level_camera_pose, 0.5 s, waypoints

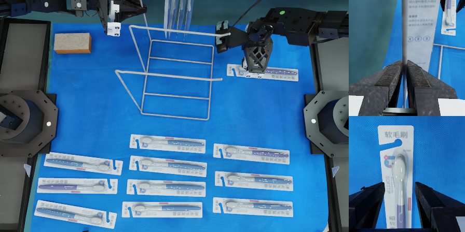R 229 715 341, 1 100 -1, 8 1 100, 32. L -76 593 437, 96 25 8, 8 1 -100, 2. Camera 768, 1 97 24, 100 -1 0
R557679335501600499508501600032 L481648359596525508508501400002

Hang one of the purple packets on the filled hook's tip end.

R559680335502600498508502600033 L481648359596525508508501400000
